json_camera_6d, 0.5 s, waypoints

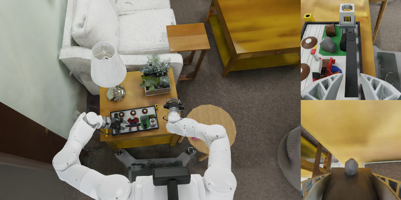R 175 -1 1503, 9 -50 86, -99 -10 5, 58. L -157 174 1366, 70 18 69, 16 90 -40, 23. Camera 1433, -1 -40 -92
{"right": {"position": [0.175, -0.001, 1.503], "rotation": [-0.056, 0.863, 0.501, -0.994, -0.095, 0.053], "gripper": 0.058}, "left": {"position": [-0.157, 0.174, 1.366], "rotation": [0.696, -0.388, -0.604, 0.157, 0.903, -0.399], "gripper": 0.023}}

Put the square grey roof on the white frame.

{"right": {"position": [0.177, -0.009, 1.488], "rotation": [-0.057, 0.862, 0.504, -0.994, -0.096, 0.053], "gripper": 0.047}, "left": {"position": [-0.157, 0.174, 1.366], "rotation": [0.696, -0.388, -0.605, 0.157, 0.904, -0.399], "gripper": 0.023}}
